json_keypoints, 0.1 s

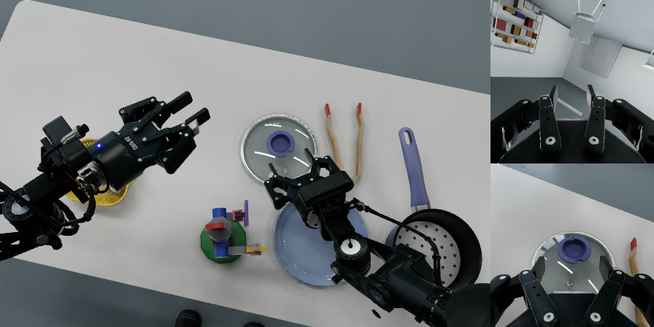R 489 -63 82, 72 46 -52, 55 -83 2, 76. L 457 99 350, 76 -64 -9, 59 74 -34, 45. Camera 205 -28 992, 27 5 -96, 19 -98 0
{"right": {"points": [402.6, -118.8, 144.6, 462.0, -23.4, 80.8, 515.0, -103.5, 82.7]}, "left": {"points": [365.9, 176.3, 360.1, 476.2, 123.1, 338.7, 438.0, 74.9, 360.9]}}

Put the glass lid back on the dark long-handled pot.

{"right": {"points": [411.8, -108.2, 126.1, 477.7, -14.1, 66.3, 526.0, -98.6, 65.9]}, "left": {"points": [366.2, 176.5, 360.0, 476.9, 123.7, 338.3, 437.8, 74.6, 361.0]}}
